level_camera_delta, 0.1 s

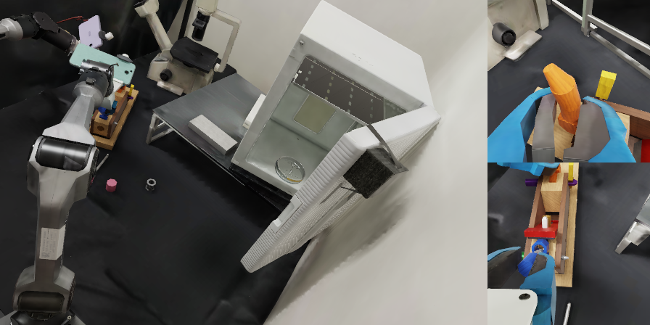R -181 714 836, -1 77 64, 100 2 -1, 21. L -172 761 1063, 81 50 31, 34 2 -94, 23. Camera 867, 26 66 71, 93 -37 0

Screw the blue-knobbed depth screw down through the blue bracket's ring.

R500499503502500500485 L500500500500500500483
